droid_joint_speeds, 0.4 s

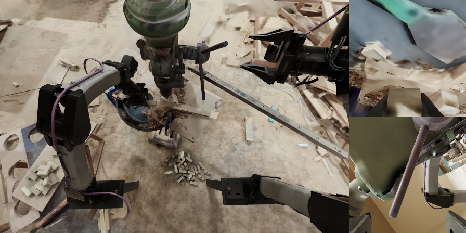R joints -7 82 91 -48 -73 85, 328 -189 421, 34 92 -18, -55 4 -83, 61. L joints -17 127 93 -55 26 -96, 381 119 37, -11 -42 -90, 98 -20 -2, 23. Camera 58 1 718, 35 -2 -94, -2 -100 1

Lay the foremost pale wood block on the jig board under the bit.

[0.00, 0.00, 0.00, 0.00, 0.00, 0.00, 0.32, -0.05, 0.02, 0.02, 0.04, -0.01, -0.06, 1.00]
